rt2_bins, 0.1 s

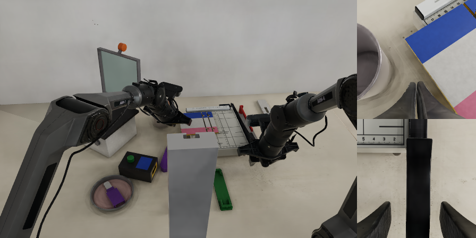R 310 -267 9, 29 1 -96, 1 -100 0, 48. L 504 -26 12, 45 -30 -84, -54 -84 1, 0. Camera -227 20 603, 78 -7 -62, -9 -100 0

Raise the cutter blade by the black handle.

0 128 128 128 128 128 128 131 128 128 128 128 128 128 255
